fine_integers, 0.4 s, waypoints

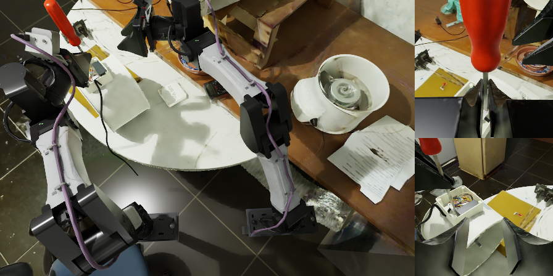R 460 221 293, 8 100 -1, 100 -8 -2, 45. L 401 309 301, 96 -28 -2, -28 -96 0, 5. Camera -44 24 798, 38 -2 -92, -5 -100 0
46044,22081,29281,-12783,-11605,-12470,4458,40064,30869,30131,20893,-2907,20512,550

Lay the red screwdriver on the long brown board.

46039,22088,29260,-12796,-11603,-12453,4542,40072,30809,30032,20635,-3182,20248,0
